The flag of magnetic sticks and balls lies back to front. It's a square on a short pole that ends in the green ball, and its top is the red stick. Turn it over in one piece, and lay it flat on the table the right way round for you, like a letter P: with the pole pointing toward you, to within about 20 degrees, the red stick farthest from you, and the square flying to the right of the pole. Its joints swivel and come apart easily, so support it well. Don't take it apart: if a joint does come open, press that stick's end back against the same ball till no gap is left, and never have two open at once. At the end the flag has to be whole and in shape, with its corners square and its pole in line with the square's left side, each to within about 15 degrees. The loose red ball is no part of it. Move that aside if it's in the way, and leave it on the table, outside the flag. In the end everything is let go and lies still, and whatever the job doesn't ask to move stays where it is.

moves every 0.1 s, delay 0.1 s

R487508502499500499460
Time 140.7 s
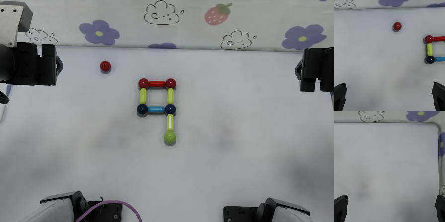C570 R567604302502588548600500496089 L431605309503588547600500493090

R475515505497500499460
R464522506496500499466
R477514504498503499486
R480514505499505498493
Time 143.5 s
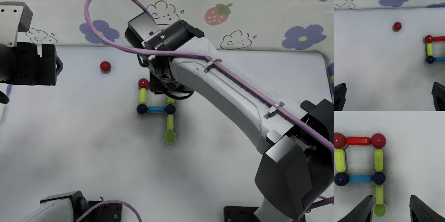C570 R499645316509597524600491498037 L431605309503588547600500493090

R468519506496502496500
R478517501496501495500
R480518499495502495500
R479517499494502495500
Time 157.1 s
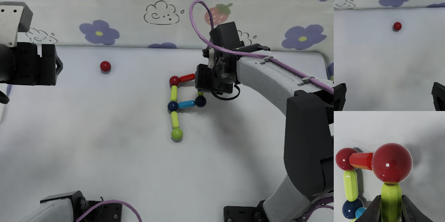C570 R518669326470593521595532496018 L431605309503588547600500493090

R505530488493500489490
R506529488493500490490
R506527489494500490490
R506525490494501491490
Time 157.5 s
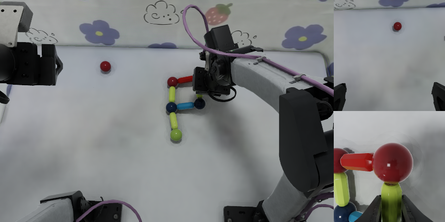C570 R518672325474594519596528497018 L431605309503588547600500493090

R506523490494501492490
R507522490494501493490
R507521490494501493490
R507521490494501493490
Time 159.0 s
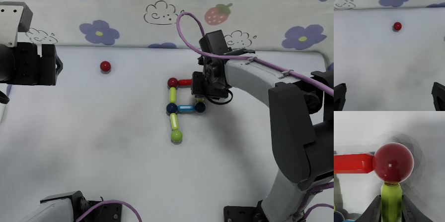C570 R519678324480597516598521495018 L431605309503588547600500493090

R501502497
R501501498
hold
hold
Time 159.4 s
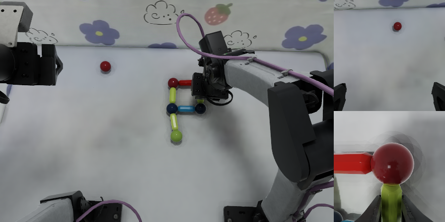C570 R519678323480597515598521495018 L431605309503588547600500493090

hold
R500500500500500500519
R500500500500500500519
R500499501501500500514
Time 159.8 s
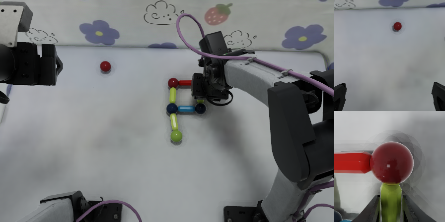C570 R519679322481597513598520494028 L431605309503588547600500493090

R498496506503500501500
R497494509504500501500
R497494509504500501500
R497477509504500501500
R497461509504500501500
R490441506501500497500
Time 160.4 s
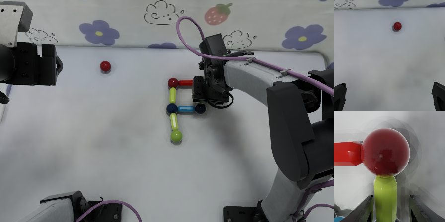C570 R520680320481598511598519494035 L431605309503588547600500493090

R483426503498500493500
R476423496494501490500
R477430486490502487500
R485445477486504485500
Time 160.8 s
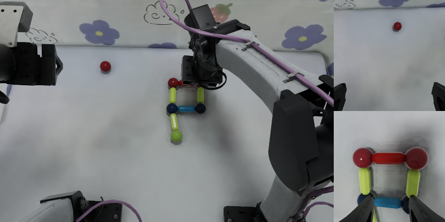C570 R511657326484598514599516497035 L431605309503588547600500493090

R491459474483505483500
R502482475484505486500
R510494478487504489500
R515501481491503492500
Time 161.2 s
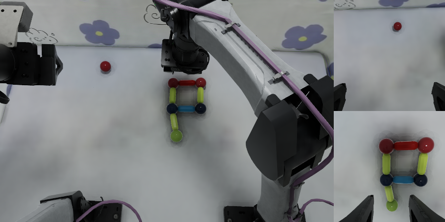C570 R503643325493599508600508496035 L431605309503588547600500493090

R511500490495503495500
R508499496497502497500
R507499498498502497500
R504499499
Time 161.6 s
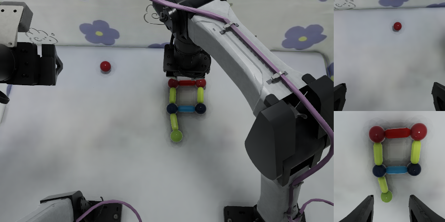C570 R505644320498600501600502494035 L431605309503588547600500493090

R502500500
hold
hold
hold
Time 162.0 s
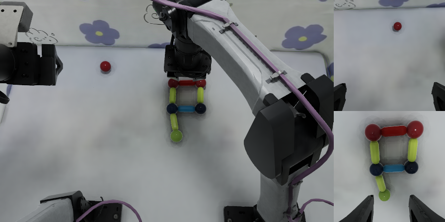C570 R506644320500600500600500493035 L431605309503588547600500493090

hold
hold
hold
hold
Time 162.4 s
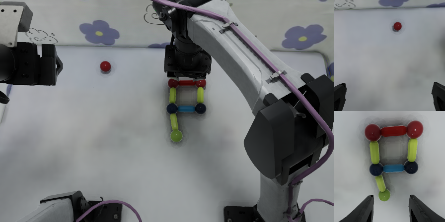C570 R506644320500600500600500493035 L431605309503588547600500493090

hold
hold
hold
hold
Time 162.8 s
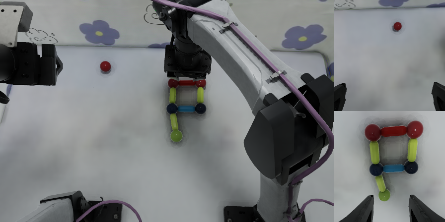C570 R506644320500600500600500493035 L431605309503588547600500493090

hold
hold
hold
hold
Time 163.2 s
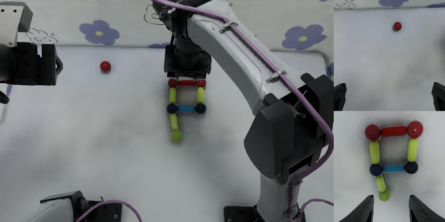C570 R506644320500600500600500493035 L431605309503588547600500493090

done
